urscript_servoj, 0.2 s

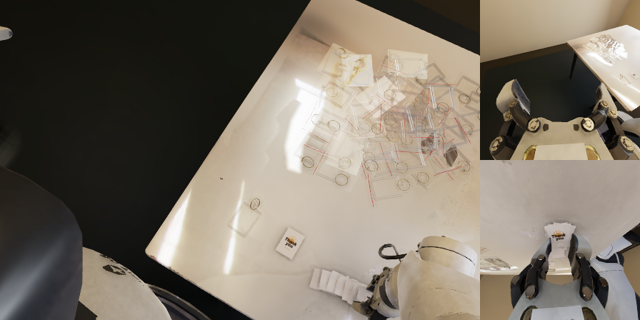R joints -129 69 84 -106 146 37 13, 358 -305 24, -7 14 -99, -98 -20 4, 32. L joints 101 -57 -153 -121 2 -30 -80, 354 458 309, 90 -34 -28, -35 -94 2, 126. Camera 115 -188 962, 33 23 -92, 57 -82 0
servoj([-2.2539, 1.2035, 1.4706, -1.8454, 2.5508, 0.6449, 0.2245]) # right
rq_move(190) # right
servoj([1.7678, -0.9894, -2.6694, -2.1055, 0.0395, -0.5205, -1.4030]) # left
rq_move(0) # left

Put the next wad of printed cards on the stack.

servoj([-2.1824, 1.2555, 1.5212, -1.8908, 2.5722, 0.6810, 0.2272]) # right
rq_move(214) # right
